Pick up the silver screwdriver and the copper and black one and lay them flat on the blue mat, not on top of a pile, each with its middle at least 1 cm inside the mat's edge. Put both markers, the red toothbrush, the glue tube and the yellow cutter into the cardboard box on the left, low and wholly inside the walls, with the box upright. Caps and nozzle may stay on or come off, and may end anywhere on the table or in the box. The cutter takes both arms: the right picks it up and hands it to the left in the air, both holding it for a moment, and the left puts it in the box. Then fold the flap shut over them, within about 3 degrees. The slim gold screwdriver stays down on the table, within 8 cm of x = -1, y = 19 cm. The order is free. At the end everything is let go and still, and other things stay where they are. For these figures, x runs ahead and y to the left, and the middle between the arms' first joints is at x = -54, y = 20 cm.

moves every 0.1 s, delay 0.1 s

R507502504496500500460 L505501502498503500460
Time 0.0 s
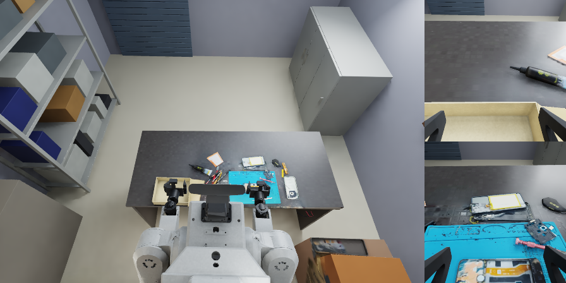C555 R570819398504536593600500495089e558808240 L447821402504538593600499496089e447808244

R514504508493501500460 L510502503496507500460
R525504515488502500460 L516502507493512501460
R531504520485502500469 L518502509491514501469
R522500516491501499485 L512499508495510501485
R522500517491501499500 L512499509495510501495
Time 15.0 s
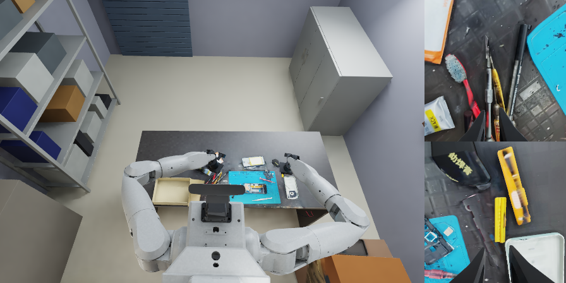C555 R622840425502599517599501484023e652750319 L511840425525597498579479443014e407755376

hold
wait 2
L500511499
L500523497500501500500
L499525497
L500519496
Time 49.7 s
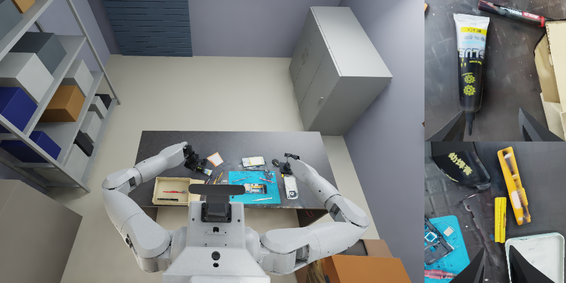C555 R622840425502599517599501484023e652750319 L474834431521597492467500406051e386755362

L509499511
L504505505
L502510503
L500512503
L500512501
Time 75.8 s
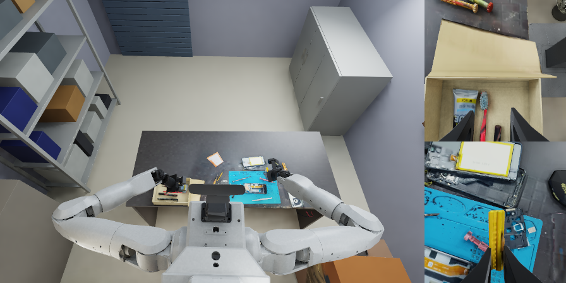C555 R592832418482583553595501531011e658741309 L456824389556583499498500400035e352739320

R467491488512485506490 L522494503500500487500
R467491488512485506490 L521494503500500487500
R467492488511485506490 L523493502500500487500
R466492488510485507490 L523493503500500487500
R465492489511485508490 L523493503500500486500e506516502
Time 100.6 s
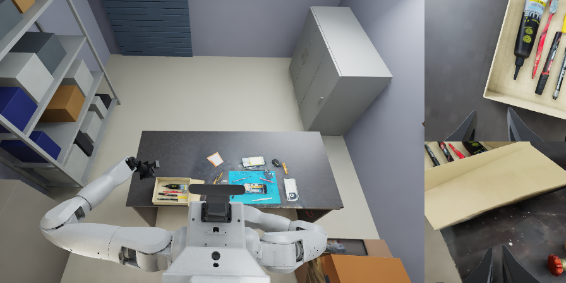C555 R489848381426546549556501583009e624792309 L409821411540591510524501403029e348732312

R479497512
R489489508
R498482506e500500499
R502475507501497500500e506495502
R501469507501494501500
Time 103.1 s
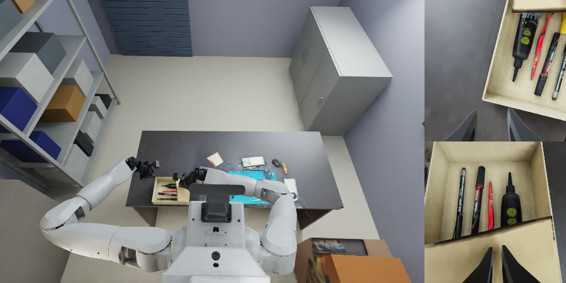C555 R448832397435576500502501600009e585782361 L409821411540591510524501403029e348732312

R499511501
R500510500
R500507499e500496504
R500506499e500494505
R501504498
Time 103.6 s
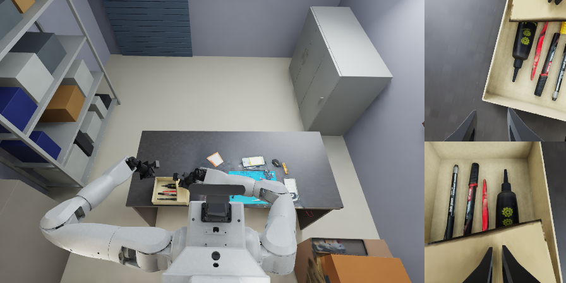C555 R447835398435576501502500600009e584782361 L409821411540591510524501403029e348732312

R501502500
R504493500
R507483499
R514470500500500499540
R519458502500500500540
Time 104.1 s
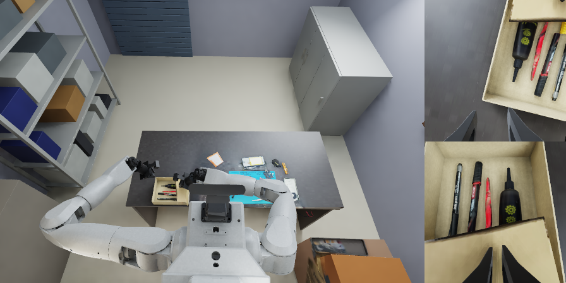C555 R448833397436576500502501600016e586780362 L409821411540591510524501403029e348732312

R521457505501501500540
R521463504501501500540e524476510
R513481500500500500534e515483508
R506493501500499499517
R501498502
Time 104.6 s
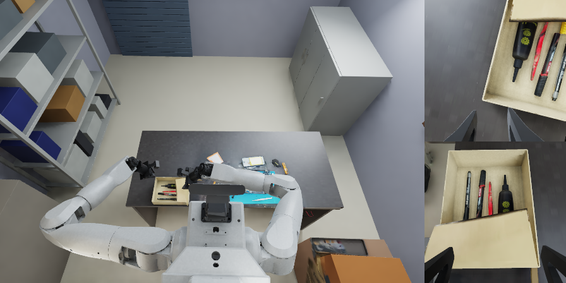C555 R456817398435576501502500600086e595772365 L409821411540591510524501403029e348732312

hold
hold
hold
hold
R495505500500500500460
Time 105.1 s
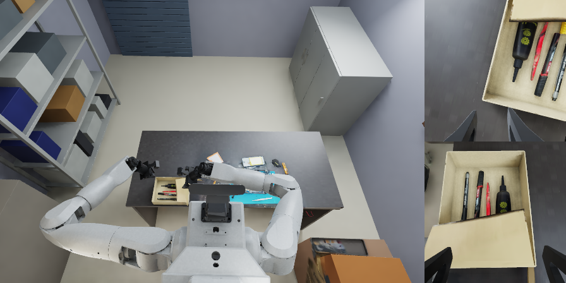C555 R456816398435576501502500600087e595772365 L409821411540591510524501403029e348732312

R490510500500500500460
R486515499500500500460
R484516497500500501460e486500506
R484516498500500501474e486498507
R485515500499500500490
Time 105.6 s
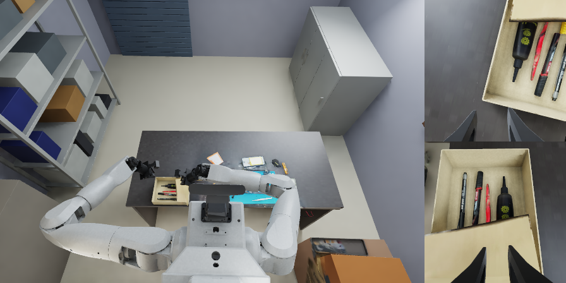C555 R451823397436577501502501600015e590774366 L409821411540591510524501403029e348732312

R487511505
R490515503
R495518500
R499522499
R500517499
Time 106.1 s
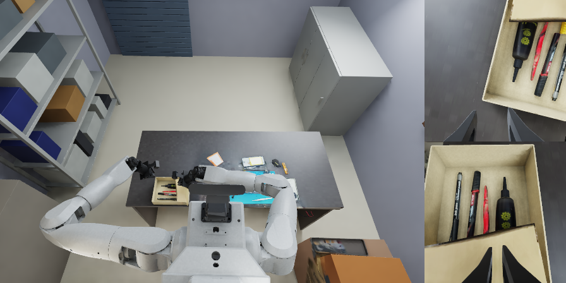C555 R447830398435576501502500600010e585775367 L409821411540591510524501403029e348732312

R499512500
R498508500
R498506500
R499506500
R500506499
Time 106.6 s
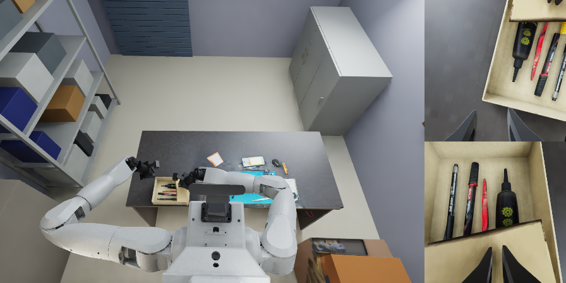C555 R447835398435576501502500600010e585776366 L409821411540591510524501403029e348732312

R500505499
R501505499
R504495498
R507486498
R514470500500500500540
R519458502500500500540
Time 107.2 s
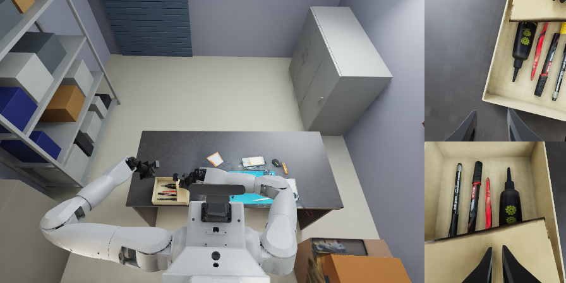C555 R448833397436577500502501600017e586776366 L409821411540591510524501403029e348732312

R521455506501501500540
R521460506501501500540
R513480501500500500533e515484505
R506495500500500500516e507490504
hold
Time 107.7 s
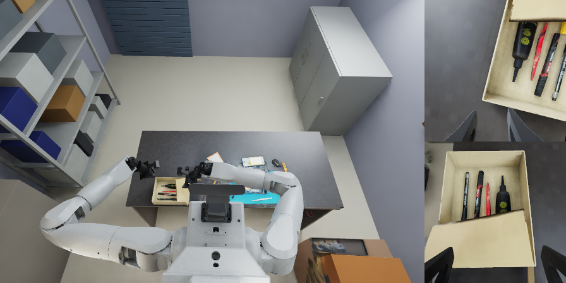C555 R456816398436577501502500600086e595768368 L409821411540591510524501403029e348732312

hold
hold
hold
hold
hold
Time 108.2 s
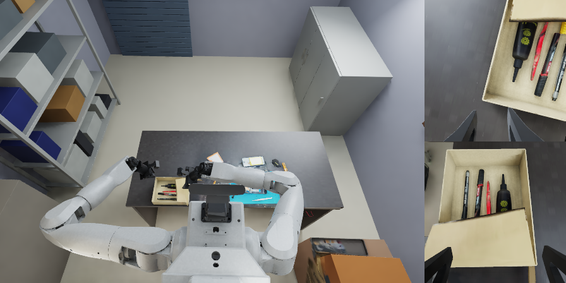C555 R456817398436577501502500600087e596768368 L409821411540591510524501403029e348732312

hold
hold
hold
hold
hold
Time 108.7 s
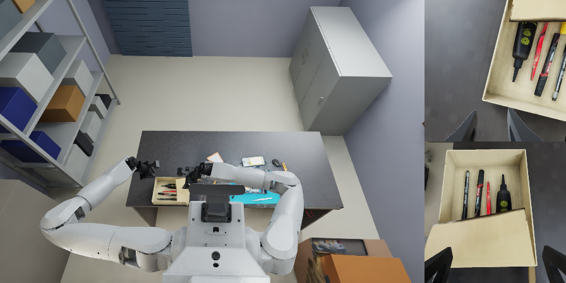C555 R456817398436577501502500600087e596768368 L409821411540591510524501403029e348732312

hold
hold
hold
hold
hold
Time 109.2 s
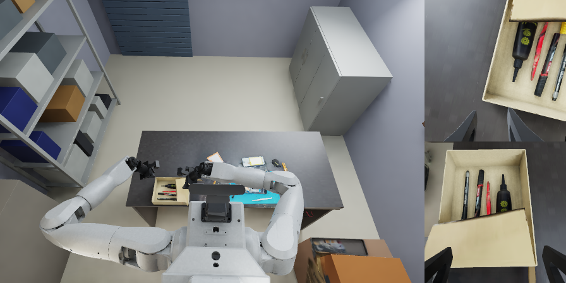C555 R456817398436577501502500600087e596768368 L409821411540591510524501403029e348732312

done
